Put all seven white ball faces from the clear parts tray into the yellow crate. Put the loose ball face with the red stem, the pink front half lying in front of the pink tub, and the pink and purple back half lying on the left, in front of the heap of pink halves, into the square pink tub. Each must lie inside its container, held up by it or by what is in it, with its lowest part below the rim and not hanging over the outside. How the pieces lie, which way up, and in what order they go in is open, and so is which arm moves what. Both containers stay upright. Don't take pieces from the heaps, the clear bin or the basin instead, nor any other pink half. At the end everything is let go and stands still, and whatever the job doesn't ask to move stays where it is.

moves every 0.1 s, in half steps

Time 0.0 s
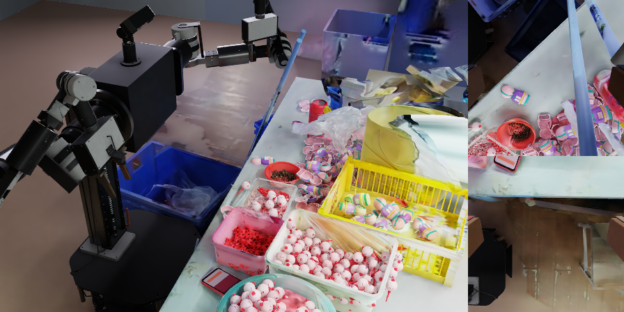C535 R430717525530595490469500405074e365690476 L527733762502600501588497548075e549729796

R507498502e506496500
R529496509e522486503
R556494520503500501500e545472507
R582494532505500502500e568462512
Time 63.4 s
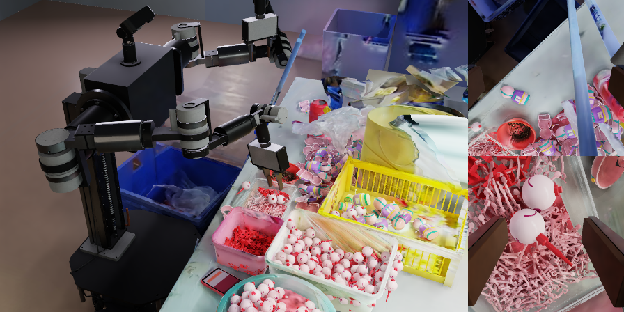C535 R538797629523597490571477433044e475710568 L527733762502600501588497548075e549729796

R465510504490488508500e500496511
R496502501
hold
hold
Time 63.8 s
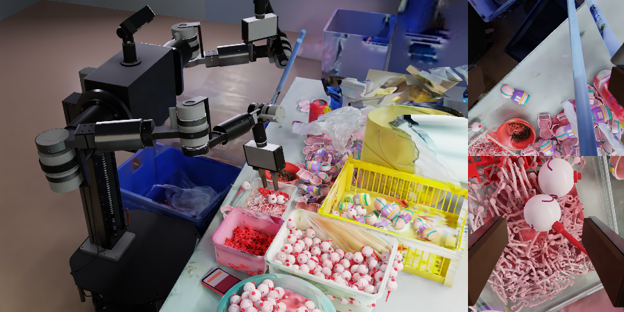C535 R535798629521597488573476436044e475710569 L527733762502600501588497548075e549729796

hold
R499512498
R502524495
R502526495502498499500
R501518497
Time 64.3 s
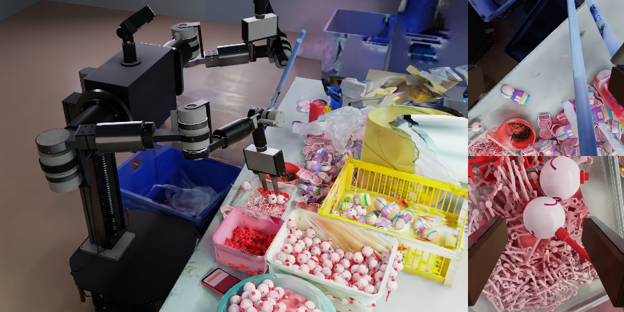C535 R535802629521597489573476436044e475713568 L527733762502600501588497548075e549729796

R503520497e503528497
R505526496e504536499
R506526498
R505524496
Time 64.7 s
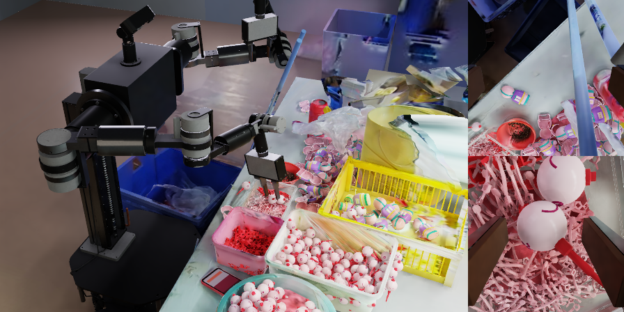C535 R537808628521597489573476436044e476718567 L527733762502600501588497548075e549729796

R503522497
R504516499
R500508500498500501475e500518500
R500502500498500501475e500514500
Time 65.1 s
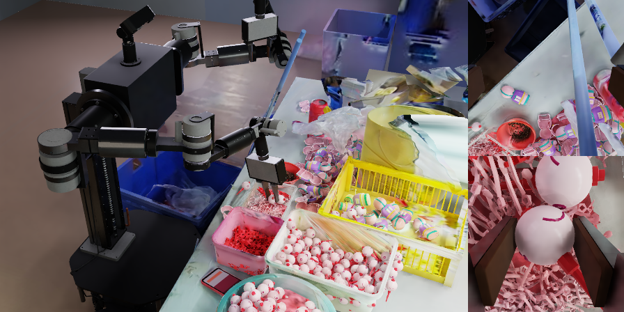C535 R537810628521597488573476436031e476721568 L527733762502600501588497548075e549729796

R501502502502500499489
R500500500500500500489
R499500498500500500489
R498488501
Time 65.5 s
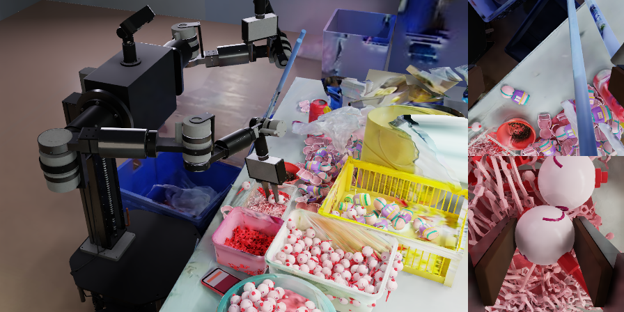C535 R537810628521597488574476437031e476722568 L527733762502600501588497548075e549729796

R498476501
R499472503
R498472501
R496474501
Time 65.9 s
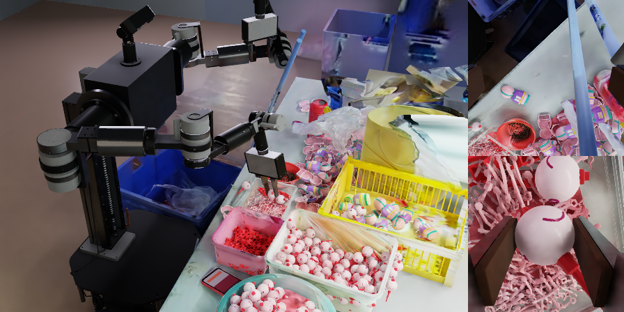C535 R537805628521597488574476437031e476718567 L527733762502600501588497548075e549729796

R497474503e499500496
R498476501e501504497
R498490501
R500498500
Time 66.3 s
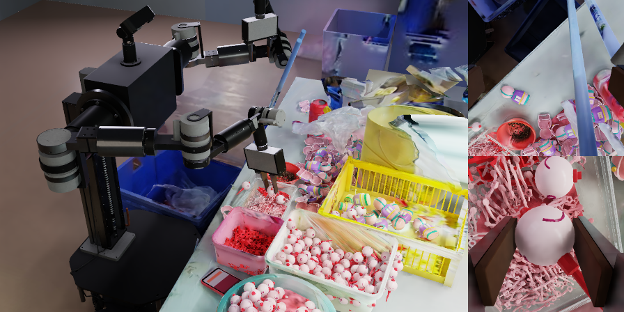C535 R536801628521597488573476436031e476718566 L527733762502600501588497548075e549729796

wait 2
R524492502507508495490e500502494
R582470502528526484490e499506475
R644440486551546471490e498508448
R681412454562560465490e494510436
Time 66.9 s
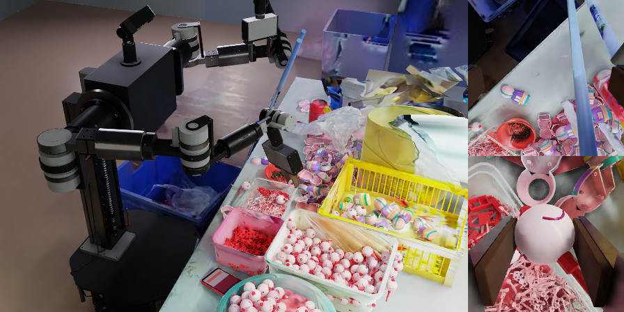C535 R560790627538592508550487415031e475719559 L527733762502600501588497548075e549729796

R683398424560562466490e492512437
R652406409549552470490e492510448
R591442429531532480490e493506464
R530480470512512493490e496504484
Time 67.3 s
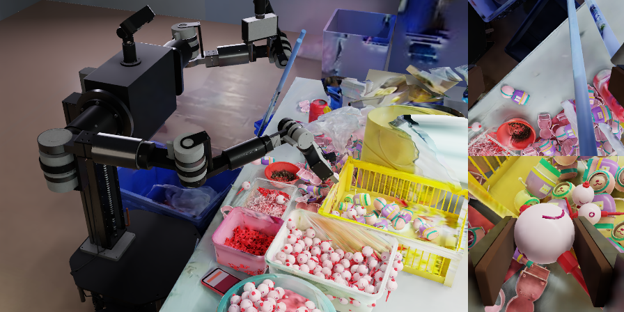C535 R587774612559578520520509403031e474721549 L527733762502600501588497548075e549729796

R502498495
hold
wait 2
R515506499502504499490e502506510
R547522496511512494490e505524526
